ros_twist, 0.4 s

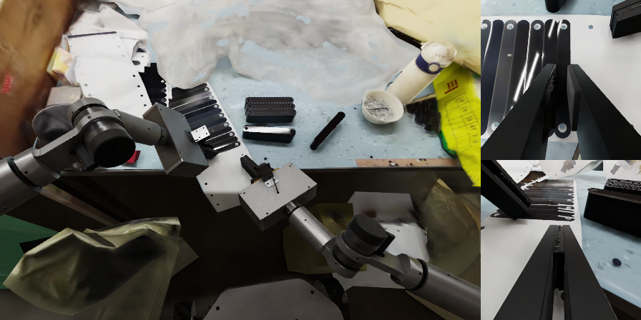R 434 64 19, 84 38 -39, 41 -91 -1, 0. L 475 151 22, 20 -54 -82, -94 -33 -1, 10. Camera 189 152 555, 43 -12 -90, -14 -99 7

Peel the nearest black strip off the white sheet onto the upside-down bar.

right_twist: {linear: {x: 0.000, y: 0.000, z: 0.000}, angular: {x: 0.00, y: 0.00, z: 0.00}}
right_gripper: {position: 0.000}
left_twist: {linear: {x: -0.010, y: 0.000, z: -0.010}, angular: {x: 0.01, y: -0.01, z: 0.00}}
left_gripper: {position: 0.009}
